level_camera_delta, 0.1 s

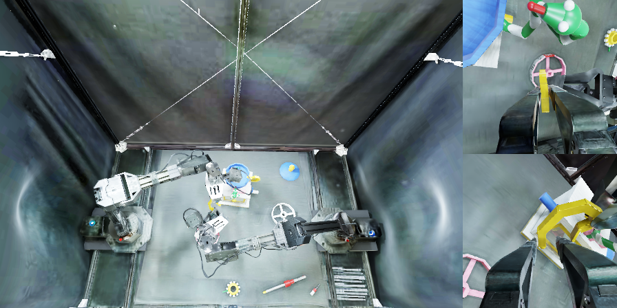R -39 1082 282, 0 54 84, 70 -60 38, 20. L -24 1032 320, 18 92 -34, 17 -37 -92, 8. Camera 1236, 3 89 46, 100 -3 0

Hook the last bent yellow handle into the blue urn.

R499488480500500500501 L495492510503501497492
